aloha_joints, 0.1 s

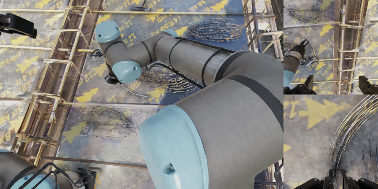R joints 125 -54 91 -126 -90 170, 469 182 24, -1 0 -100, 70 -71 -1, 17. L joints 72 -127 113 -102 -81 -15, 370 366 423, 46 2 -89, 1 100 3, 87. Camera 79 1 767, 41 10 -91, 13 -99 -6
[1.248, -2.209, 1.966, -1.781, -1.411, -0.264, 1.00, 2.173, -0.944, 1.580, -2.197, -1.565, 2.965, 0.19]

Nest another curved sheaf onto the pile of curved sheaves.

[1.248, -2.209, 1.966, -1.781, -1.411, -0.264, 1.00, 2.173, -1.017, 1.534, -2.084, -1.565, 2.964, 0.00]
